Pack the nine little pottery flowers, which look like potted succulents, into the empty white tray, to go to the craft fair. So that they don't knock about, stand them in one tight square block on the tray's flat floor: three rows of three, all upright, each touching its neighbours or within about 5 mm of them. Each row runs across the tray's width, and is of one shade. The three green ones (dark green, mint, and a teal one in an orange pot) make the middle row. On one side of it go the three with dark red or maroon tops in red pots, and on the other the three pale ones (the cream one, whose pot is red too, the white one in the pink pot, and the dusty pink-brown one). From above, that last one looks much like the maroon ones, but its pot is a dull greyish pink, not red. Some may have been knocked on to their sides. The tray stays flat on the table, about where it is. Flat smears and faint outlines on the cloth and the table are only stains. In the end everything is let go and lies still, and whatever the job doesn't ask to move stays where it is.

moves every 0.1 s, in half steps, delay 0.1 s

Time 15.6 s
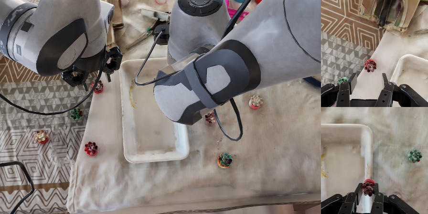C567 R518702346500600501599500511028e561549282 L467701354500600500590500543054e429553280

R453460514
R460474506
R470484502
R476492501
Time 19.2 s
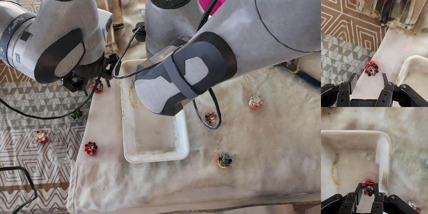C567 R509706348501600498599499512028e557553288 L467707353501600500591499542054e428555284

R495512512 L506514508
R495508512 L506510508
R495508512 L506510508
R495508510 L506510508
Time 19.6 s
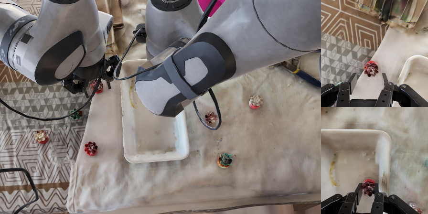C567 R509707349501600498599499511028e557554290 L467708353501600500591499542054e428556285

R498510508 L506510508
R498508504 L504508508
R498506502502498500514 L502506506500500500464
R498502500500498500514 L500504504500500500464
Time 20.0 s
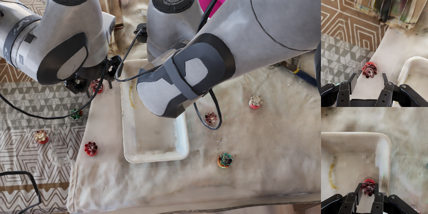C567 R509708350500600500599500511028e557554290 L467709354500600500590500543053e429557286

R498500500500500500514 L498502500500500500466
R500498500500500500506 L500500500500500500477
R504492494 L500498498500500500488
R509484486 L500500498500500500488
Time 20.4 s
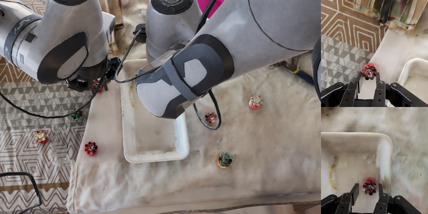C567 R509708350500600500599500512042e556554290 L467710354500600500590500543030e429557287

R511474485 L502482498500502500488
R511462483 L502466496
R513448481 L508452494500518500490
R515438477498502500500 L511438491498532500490
R532436454492508500500 L513434485498544502490
R552438433488514499500 L513432479496550502490
